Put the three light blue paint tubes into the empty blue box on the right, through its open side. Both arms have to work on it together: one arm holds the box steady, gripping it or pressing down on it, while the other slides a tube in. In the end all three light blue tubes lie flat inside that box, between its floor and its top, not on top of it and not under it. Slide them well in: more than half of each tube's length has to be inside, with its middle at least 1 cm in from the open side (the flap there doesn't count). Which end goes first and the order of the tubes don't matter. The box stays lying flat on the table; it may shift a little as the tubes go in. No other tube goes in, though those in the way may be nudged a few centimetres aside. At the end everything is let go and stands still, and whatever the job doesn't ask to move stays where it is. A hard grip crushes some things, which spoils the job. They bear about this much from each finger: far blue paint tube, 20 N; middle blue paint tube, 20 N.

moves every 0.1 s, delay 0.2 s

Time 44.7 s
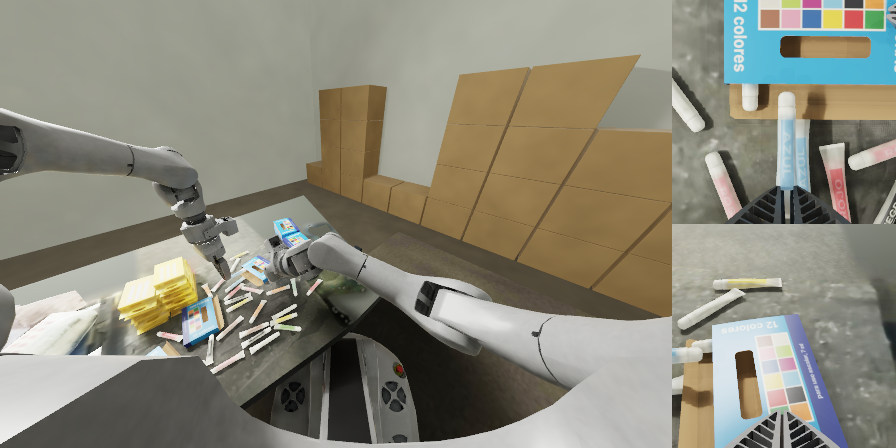C531 R433631387446563556572500569000e546582294 L402628372504600505583500444004e398494303 E500530

R502503499
R502503499
R501503499
R501503499
R501503499 L500505501
R502503499 L499510501499501501500
R502503499 L499512501
R501503499 L501512502
R501503499 L502508504
R501503499 L504504506
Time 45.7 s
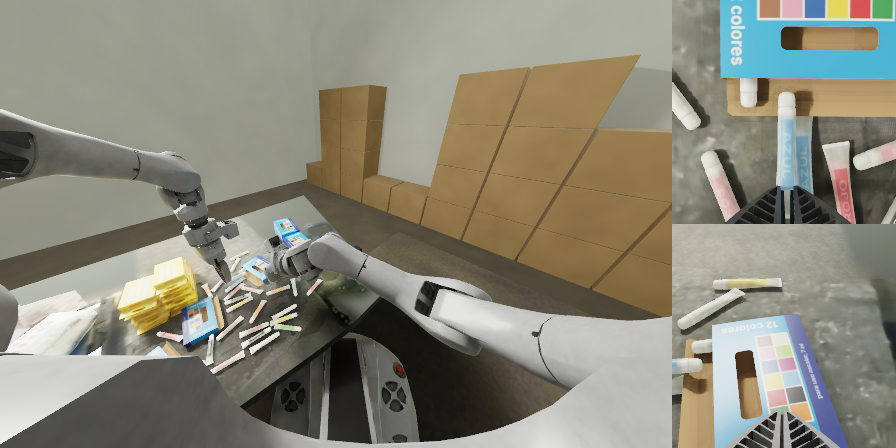C531 R433631387446563556572500569000e546582294 L401632372503600503582500443004e400495305 E500530

R502503499 L510502515501500499500
R502503499 L514502521
R501503499 L512502516
R501503499 L510504512503501498500
R501503499 L510504513505501497500
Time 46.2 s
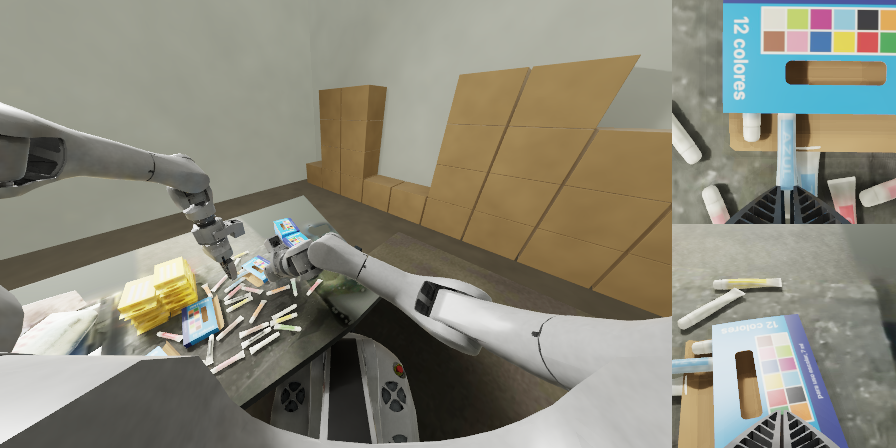C531 R433631387446563556572500569000e546582294 L405633378503600504583500444004e403497308 E500530

R501503499 L509504512505500496500
R502503499 L508503510504500497500
R502503499 L506503508503500498500
R501503499 L506502507
R501503499 L505502507502500499500
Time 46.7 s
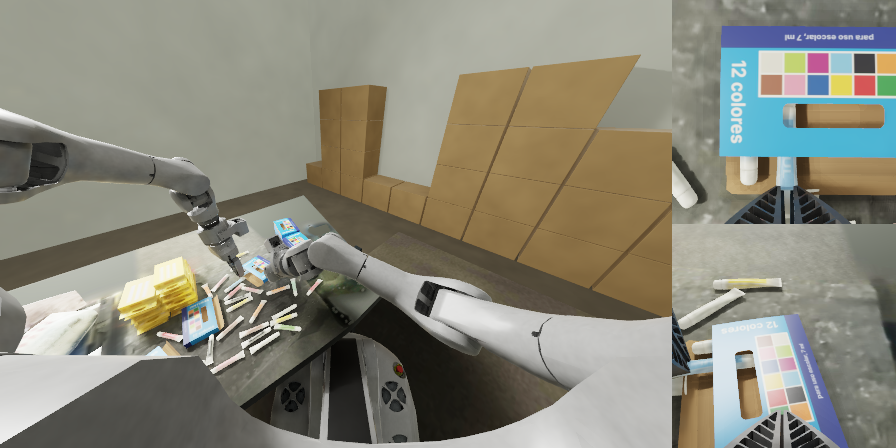C531 R433631387446563556572500569000e546582294 L409634383507599511582500443004e402499308 E500530

R501503499 L505502508502501498500
R501503499 L505502507502501498500
R502503499 L503501505
R502503499 L501500503
R501503499 L500500503
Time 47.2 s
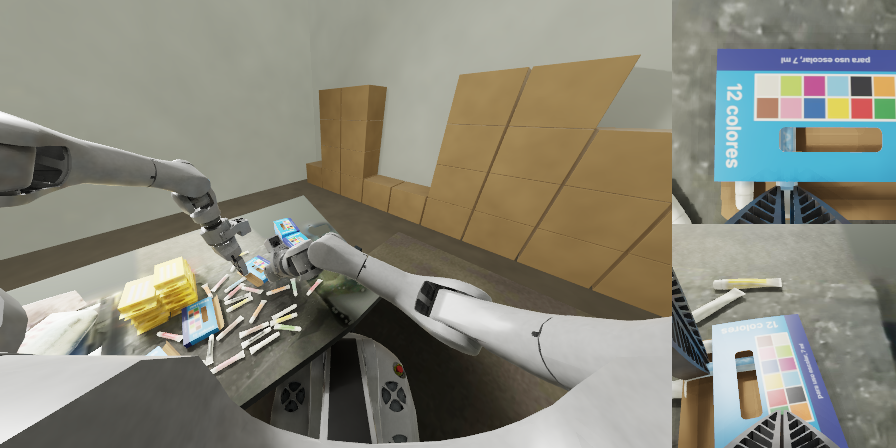C531 R433631387446563556572500569000e546582294 L411635385510599513582499443004e402499308 E500530

R501503499 L500500503
R501503499 L501500502
R502503499 L501500502
R502503499
R501503499
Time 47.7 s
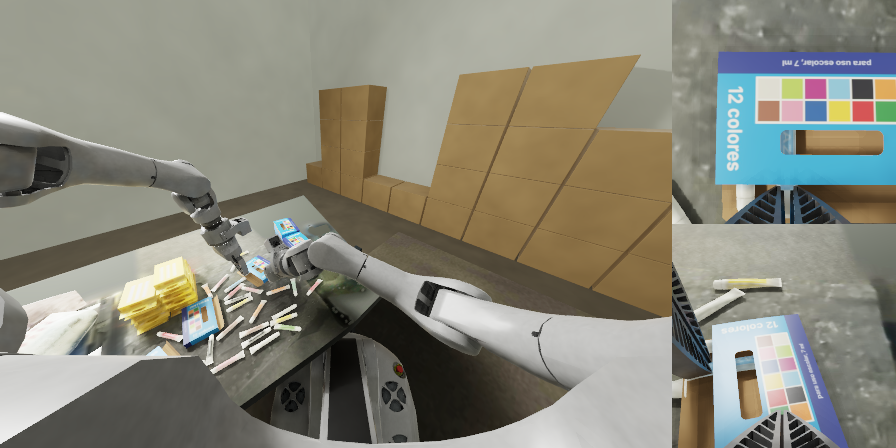C531 R433631387446563556572500569000e546582294 L411635386510599513582500443004e402500309 E500530

R501503499
R501503499
R502503499 L500500500501500500519
R502503499 L500500500501500500519
R501503499 L500500500500500500512
R501503499
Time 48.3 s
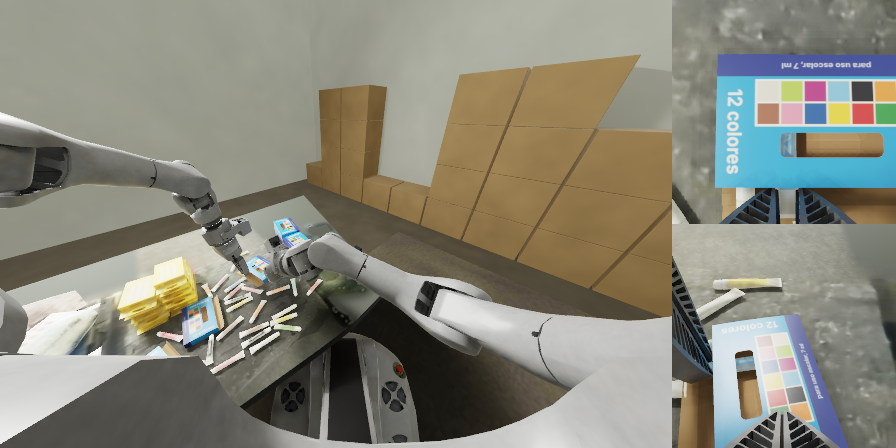C531 R433631387446563556572500569000e546582294 L411635386510599514582500443020e402500308 E500530

R502503499
R502503499
R501503499
R501503499 L497484494
R501503499 L494468489499499501500
R501503499 L487473479496497503500
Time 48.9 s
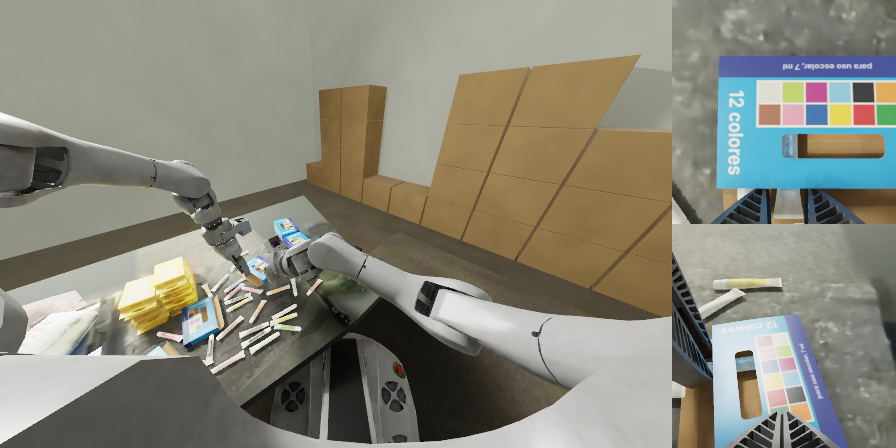C531 R433631387446563556572500569000e546582294 L411634385510599514582500443021e401498307 E500530

R502503499 L485487473495497504500
R502503499 L485496471494497504500
R501503499 L491498483497498502500
R501503499 L493499486497498502500
R501503499 L492500484497498502500
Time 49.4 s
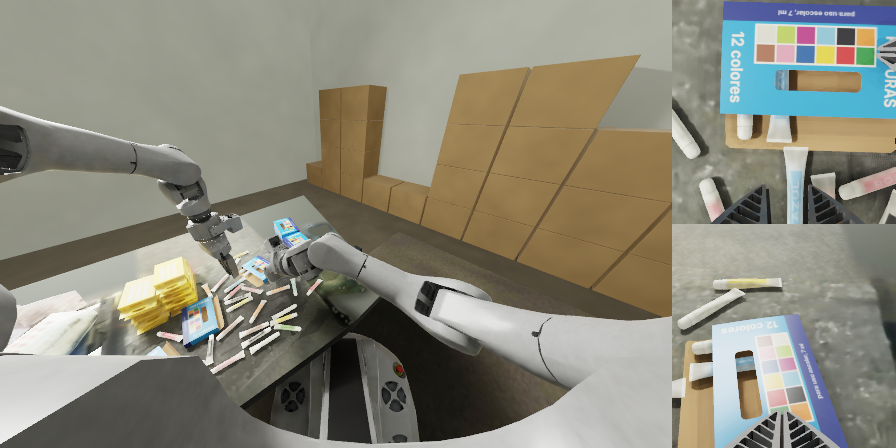C531 R433631387446563556572500569000e546582294 L405626375505600508584500446021e398493303 E500530

R501503499 L492500484497498502500
R502503499 L493500487497498502500
R502503499 L494500490497499502500
R501503499 L495501491
R501503499 L496500492498499501500
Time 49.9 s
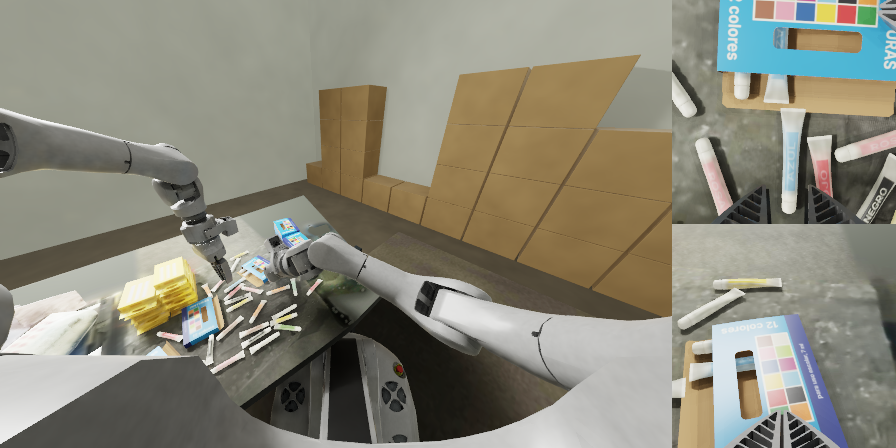C531 R433631387446563556572500569000e546582294 L403627369502600503585500448021e397492301 E500530

R501503499 L495500492e504494501
R502503499 L495500493498499501500
R502503499 L497497499
R501503499 L499498500
R501503499
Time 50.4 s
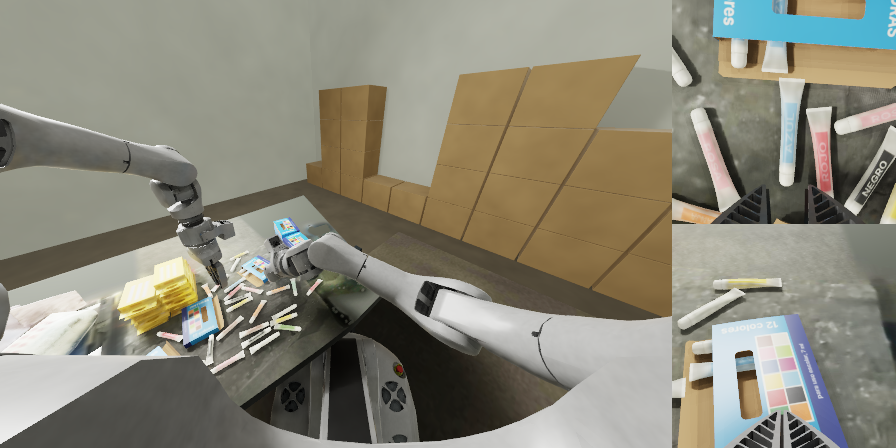C531 R433631387446563556572500569000e546582294 L401627365500600500586500449021e398491302 E500530

R501503499
R502503499
R502503499
R501503499
R501503499
R501503499
R502503499 L501502501
R502503499 L501505501500501501500
R501503499 L502507501
R501503499 L502506502500502500500
R502503499 L502507502
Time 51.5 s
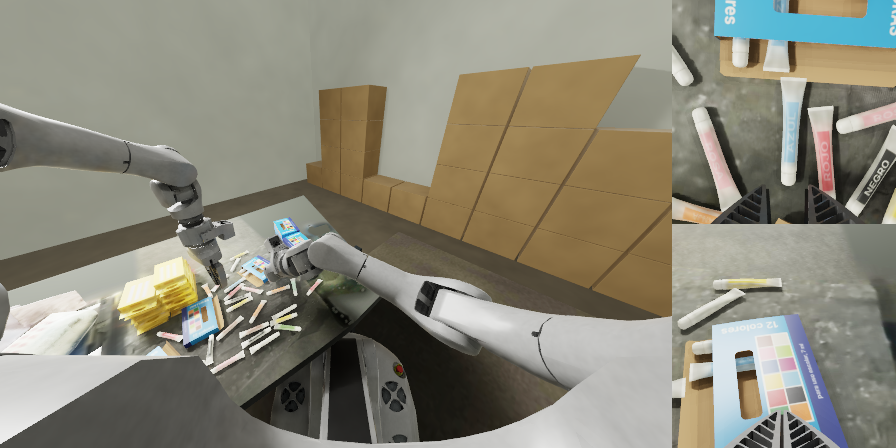C531 R433631387446563556572500569000e546582294 L401628365500600500586500448021e399491302 E500530

R502503499 L500507502500502500500
R501503499 L499508501e506500506
R501503499 L499507501500502501500e507499506
R502503499 L502504504
R502503499 L501505504
